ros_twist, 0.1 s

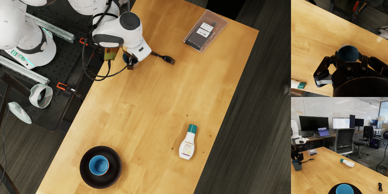R 361 158 64, -2 -1 -100, -40 92 0, 77. Camera 648 -285 1420, -11 22 -97, 90 44 0

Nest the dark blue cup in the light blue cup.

twist: {linear: {x: 0.000, y: 0.000, z: 0.000}, angular: {x: 0.00, y: 0.00, z: 0.00}}
gripper: {position: 0.037}
